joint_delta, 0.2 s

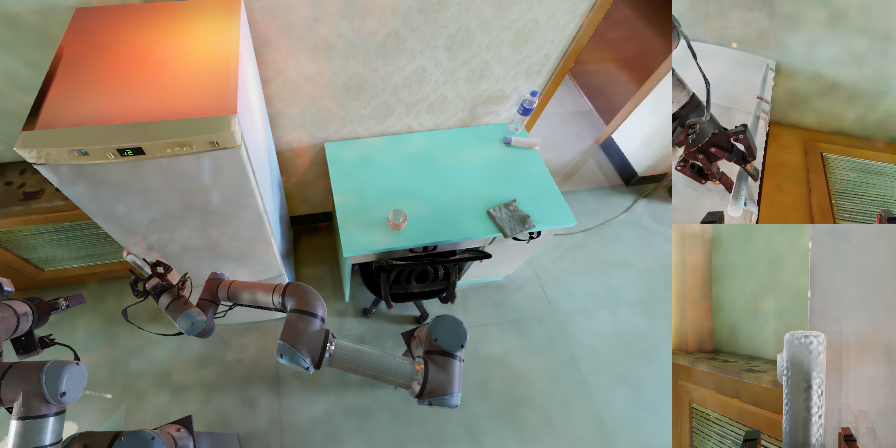R joints 146 -11 34 -198 -117 -177, 559 408 185, 87 48 -8, 49 -87 1, 47. L joints 71 -127 112 -102 -82 -15, 370 500 434, 48 -2 -88, 3 100 -1, 87. Camera -138 -43 1331, 47 -17 -86, -35 -94 0

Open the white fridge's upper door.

R498507485508502500499
